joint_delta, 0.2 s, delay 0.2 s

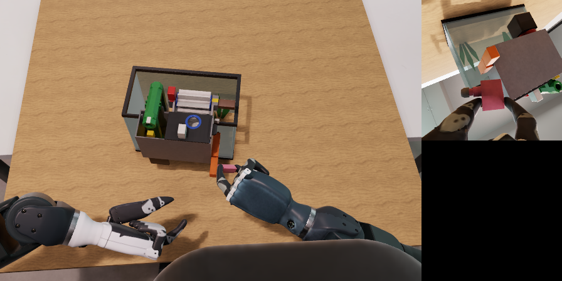R joints -33 -36 45 -35 -97 -8 15, 398 -15 205, 89 30 -36, -14 90 40, 25, tips 11 95 174, 12 139 182, -3 97 122, -22 100 124, -41 101 123. L joints -51 66 -53 -33 134 -7 49, 311 82 225, 58 -80 -14, -74 -44 -51, 37, tips -10 92 176, -10 146 186, 4 98 123, 23 100 124, 41 103 123. Camera 109 34 886, 45 -2 -89, -5 -100 0

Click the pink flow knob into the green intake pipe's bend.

R424462572510510495365475i500500500l500500500 L485507473501495515487498t500499500i500500500l500500500
